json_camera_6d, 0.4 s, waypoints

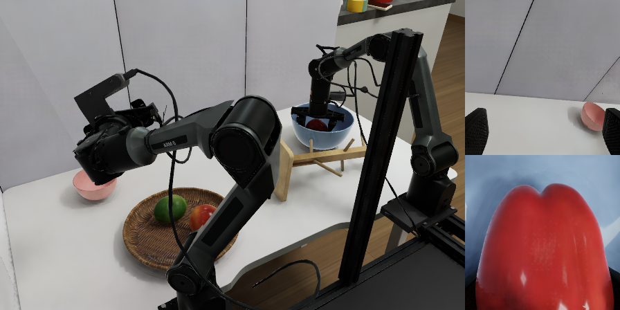R 266 -69 1306, 2 83 55, 94 18 -30, 72. L -224 -80 836, -8 -38 92, 89 -44 -10, 78. Camera 733, 0 -83 -56
{"right": {"position": [0.266, -0.069, 1.306], "rotation": [0.344, -0.524, 0.779, 0.939, 0.177, -0.295], "gripper": 0.072}, "left": {"position": [-0.224, -0.080, 0.836], "rotation": [-0.442, -0.815, -0.374, 0.893, -0.439, -0.099], "gripper": 0.078}}

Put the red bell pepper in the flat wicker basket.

{"right": {"position": [0.266, -0.074, 1.301], "rotation": [0.339, -0.524, 0.781, 0.941, 0.183, -0.285], "gripper": 0.032}, "left": {"position": [-0.224, -0.080, 0.836], "rotation": [-0.445, -0.813, -0.374, 0.892, -0.441, -0.103], "gripper": 0.078}}
